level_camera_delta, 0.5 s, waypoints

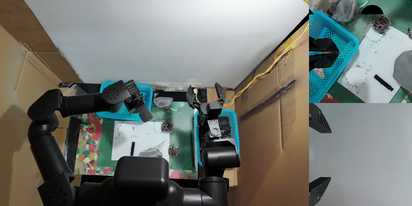R 206 951 396, -10 24 97, 99 -1 10, 108. L -103 1131 321, -3 100 6, -86 0 -51, 5. Camera 1229, -1 95 30, 100 1 0

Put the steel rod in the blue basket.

L505541534500513501495
